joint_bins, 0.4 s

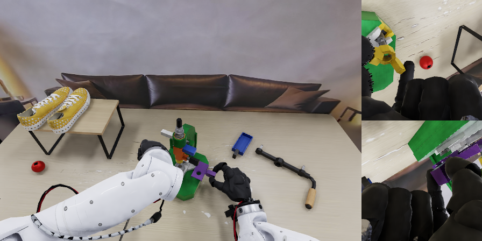R joints -68 -48 11 -81 -1 2 -64, 450 -119 75, 44 86 -25, -89 46 0, 14, tips -37 -137 192, -18 -152 190, -42 -128 96, -29 -131 86, -8 -124 83. L joints 57 -68 -26 -98 97 41 -72, 461 84 104, 0 -1 -100, 92 38 0, 46, tips -26 120 204, -17 176 191, -28 134 93, -16 135 89, 2 128 78. Camera 83 -17 686, 72 1 -69, 1 -100 -1

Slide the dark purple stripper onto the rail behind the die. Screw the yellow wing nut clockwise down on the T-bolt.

128 128 128 128 128 128 128 0 128 128 128 128 128 128 128 128 128 128 128 128 128 128 128 138 124 118 130 134 121 133 0 128 128 128 128 128 128 128 128 128 128 128 128 128 128 128
